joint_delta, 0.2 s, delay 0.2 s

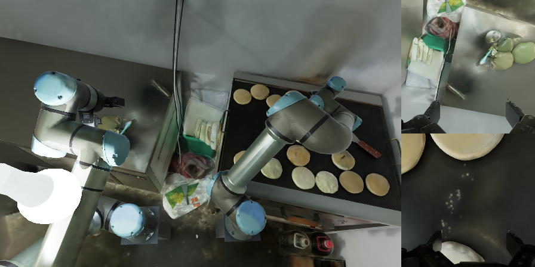R joints 40 -52 85 -123 -90 -232, 546 -666 32, 0 0 -100, 5 -100 0, 88. L joints 72 -126 112 -103 -82 -16, 375 294 434, 47 1 -88, -2 100 0, 88. Camera -84 -20 1094, 46 -3 -89, -2 -100 2

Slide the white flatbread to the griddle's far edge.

R438370735395501701501
